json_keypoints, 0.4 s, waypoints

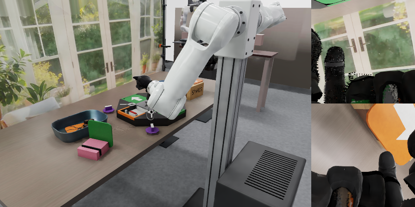R 367 -481 151, 27 82 -50, -38 57 73, 25, tips -8 -136 194, 4 -156 187, 0 -131 118, 8 -123 102, 20 -127 101. L 492 -30 124, 46 -54 -71, 86 7 50, 17, tips -24 148 187, -10 160 180, -19 132 96, -3 134 89, 8 132 78. Camera -325 938 550, 56 -73 -38, -79 -61 0
{"right": {"points": [335.1, -580.0, 210.7, 375.6, -494.0, 134.2, 358.5, -468.5, 166.9], "thumb": [-8.1, -136.3, 194.2], "index": [3.6, -156.4, 187.0], "middle": [0.3, -131.3, 118.4], "ring": [8.3, -123.1, 102.3], "little": [20.1, -126.9, 100.8]}, "left": {"points": [437.4, 33.9, 209.1, 508.1, -29.2, 133.3, 476.1, -31.7, 114.6], "thumb": [-24.0, 147.8, 187.4], "index": [-10.2, 160.2, 179.8], "middle": [-18.5, 132.3, 96.2], "ring": [-3.4, 133.8, 88.8], "little": [8.5, 132.0, 77.6]}}

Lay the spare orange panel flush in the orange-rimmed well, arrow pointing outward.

{"right": {"points": [350.0, -612.3, 176.4, 387.6, -516.9, 110.0, 379.2, -496.7, 149.9], "ring": [8.4, -123.1, 102.4], "little": [20.2, -126.9, 100.9]}, "left": {"points": [437.3, 34.1, 209.0, 509.1, -29.0, 133.8, 475.1, -31.7, 113.9], "index": [-10.1, 160.1, 179.8], "middle": [-18.6, 132.3, 96.1]}}
